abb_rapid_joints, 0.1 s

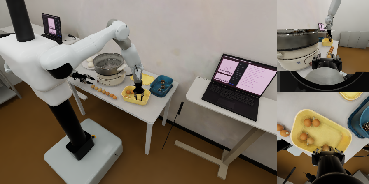R joints 44 72 -149 78 115 -28 -20, 455 -360 30, -11 -12 -99, 67 -75 2, 35. L joints 69 -42 -5 -93 -24 -11 42, 365 97 90, 36 -88 -31, -93 -37 -1, 57. Camera -252 -836 913, 61 42 -68, 57 -82 0
T_ROB_R: MoveAbsJ [43.7,71.6,-148.9,77.7,115.3,-27.6,-19.9], vmax, fine, tool0;
T_ROB_R: g_MoveTo 35.4;
T_ROB_L: MoveAbsJ [68.5,-42.3,-5.3,-93.2,-23.7,-11.2,41.7], vmax, fine, tool0;
T_ROB_L: g_MoveTo 57.0;

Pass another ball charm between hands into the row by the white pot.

T_ROB_R: MoveAbsJ [43.6,71.7,-148.9,77.4,115.2,-27.9,-20.0], vmax, fine, tool0;
T_ROB_R: g_MoveTo 23.8;
T_ROB_L: MoveAbsJ [69.4,-43.9,-4.5,-96.3,-22.2,-8.3,38.1], vmax, fine, tool0;
T_ROB_L: g_MoveTo 57.7;
